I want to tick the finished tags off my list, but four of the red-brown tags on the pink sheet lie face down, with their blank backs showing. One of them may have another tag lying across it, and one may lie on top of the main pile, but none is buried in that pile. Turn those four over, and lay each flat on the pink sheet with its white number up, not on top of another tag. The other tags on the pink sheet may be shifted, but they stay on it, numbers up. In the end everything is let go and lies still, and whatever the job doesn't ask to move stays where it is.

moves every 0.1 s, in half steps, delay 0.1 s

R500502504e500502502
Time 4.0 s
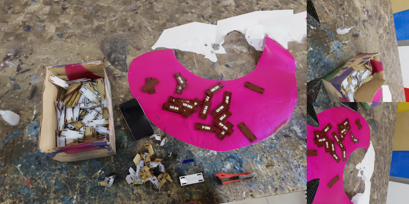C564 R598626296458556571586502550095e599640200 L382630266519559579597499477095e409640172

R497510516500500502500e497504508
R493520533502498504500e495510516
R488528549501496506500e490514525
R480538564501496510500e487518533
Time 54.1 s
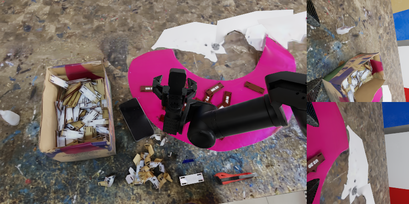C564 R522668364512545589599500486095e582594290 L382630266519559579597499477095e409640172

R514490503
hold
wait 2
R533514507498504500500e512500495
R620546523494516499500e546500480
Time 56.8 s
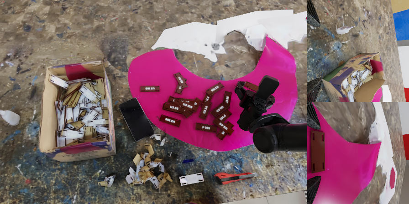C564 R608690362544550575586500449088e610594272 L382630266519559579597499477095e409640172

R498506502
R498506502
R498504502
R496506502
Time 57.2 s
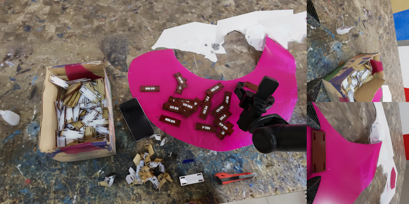C564 R608691363544550575586500449088e610595273 L382630266519559579597499477095e409640172

R496508502
R496508500
R500500500
R500500500500500500500
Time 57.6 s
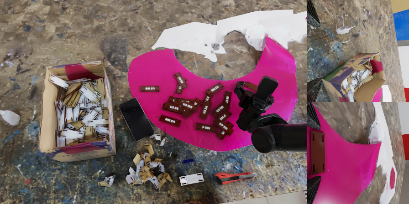C564 R608691363544549575586500449088e609595273 L382630266519559579597499477095e409640172

hold
hold
R498502500500500500483
R498502500500500500483
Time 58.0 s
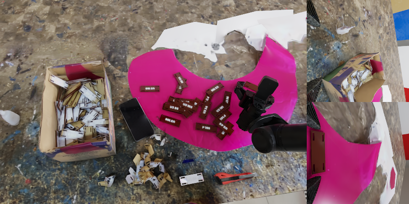C564 R608690363544549575586500449087e609595273 L382630266519559579597499477095e409640172

R498502500500500500485
R496506498498498500492
R496498496498498500493
R496488496498498500493
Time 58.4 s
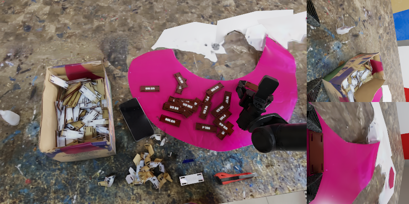C564 R608690364544549575586501449079e609594273 L382630266519559579597499477095e409640172

R500470498
R504450502
R505462507
R506482505
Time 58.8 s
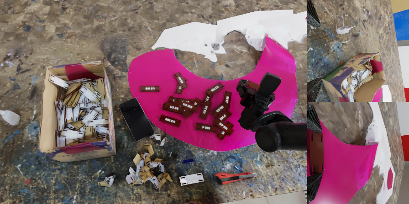C564 R607685363544550575587500450079e612591271 L382630266519559579597499477095e409640172

R504494500
R502496500
R502496502
R502496502
R502496502
R502496502
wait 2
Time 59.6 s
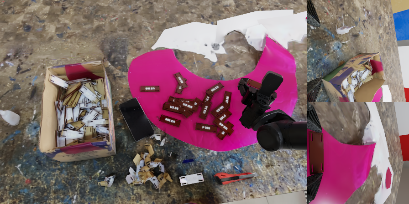C564 R608684363544549575586500450079e613590270 L382630266519559579597499477095e409640172

hold
R501490494494494503490
R503482488487488507490
R507478489481484510490
R507482491477480512490
R509480493477478514490
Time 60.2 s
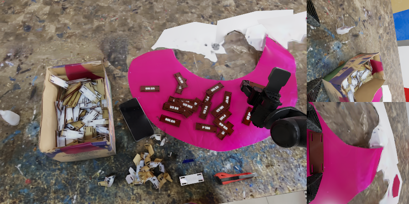C564 R607683360533561572591498460079e619584263 L382630266519559579597499477095e409640172

R509480493477478512490
R512480495477478510490
R510482497477478508490
R510482497475478506490
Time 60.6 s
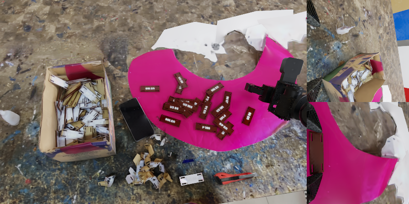C564 R608682356513578561598500479079e624578254 L382630266519559579597499477095e409640172

R507486495473478506490
R506486499476478504490
R506488497474476502490
R507492493472474499490
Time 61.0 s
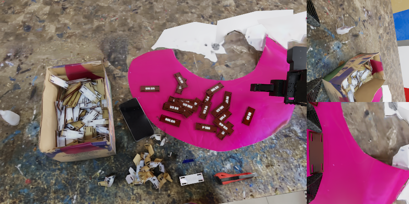C564 R609681354502588547600501494079e622574257 L382630266519559579597499477095e409640172

R507492493472474497490
R507496491472476495490
R507500489472476493490
R507502487471474491490
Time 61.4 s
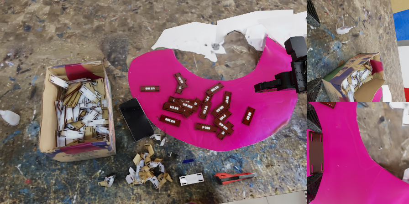C564 R610679351495596528599502512079e613568269 L382630266519559579597499477095e409640172

R505504484471474491490
R505504486471474489490
R505506484471476487490
R503506484471476487490
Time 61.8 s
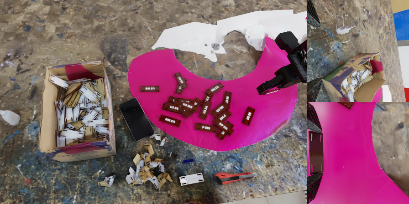C564 R611679348498600505595501532079e598568282 L382630266519559579597499477095e409640172

R504506482471474487490
R506508482471474483490
R504508482473474484490
R504508482473474484490
